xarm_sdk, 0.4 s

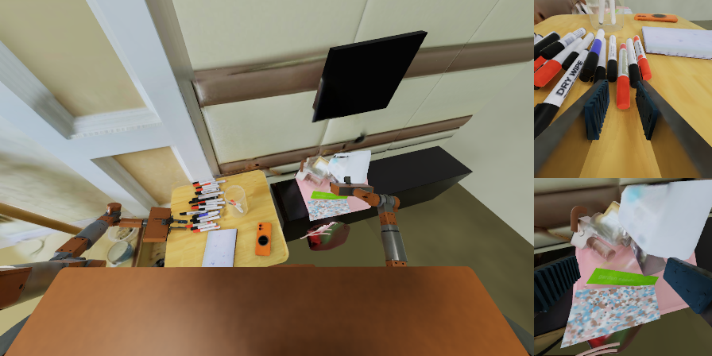R 596 -395 139, 73 -1 -68, -2 -100 -1, 88. L 418 420 28, 16 -85 -50, -98 -18 0, 27. Base. Camera 59 2 883, 62 -1 -79, 0 -100 1
right.set_servo_cartesian([596.5, -395.4, 138.5, -179.5, -46.9, -1.3])
right.set_gripper_position(850)
left.set_servo_cartesian([418.2, 420.1, 28.0, 179.9, -60.2, -79.4])
left.set_gripper_position(258)
base.move(0.0, 0.0, 0.0)

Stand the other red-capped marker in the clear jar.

right.set_servo_cartesian([596.4, -395.5, 138.6, -179.6, -46.8, -1.3])
left.set_servo_cartesian([417.8, 413.3, 20.2, 179.6, -60.2, -79.0])
